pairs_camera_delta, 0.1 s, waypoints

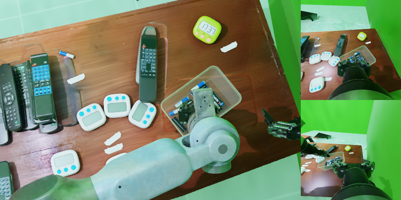R 319 1 1088, -31 -59 74, 93 -36 11, 103. L 106 7 1156, -7 -25 97, 99 -12 4, 28. Camera 1219, 0 -26 -97

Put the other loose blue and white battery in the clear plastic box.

L: position x=-30 y=-22 z=-4 rotation rx=+0.3 ry=+0.6 rz=+1.0 grip=+1
